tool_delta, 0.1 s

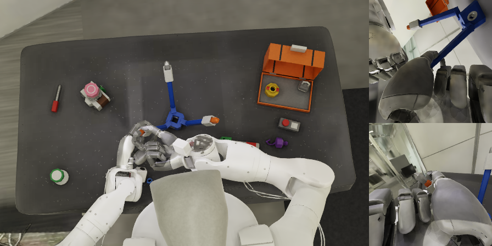R -142 1322 302, -76 -32 56, 64 -46 61, 26, tips -48 -80 195, -44 -111 194, -23 -77 97, -4 -81 91, 15 -88 82. L -105 1413 333, 80 9 59, -59 2 80, 15, tips -41 85 194, -40 108 193, -21 75 100, -1 76 94, 18 83 84. Camera 1538, 0 97 24, 100 0 0

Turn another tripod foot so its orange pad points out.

R494500498500500500474t503494497i502507497 L500500500500500500485
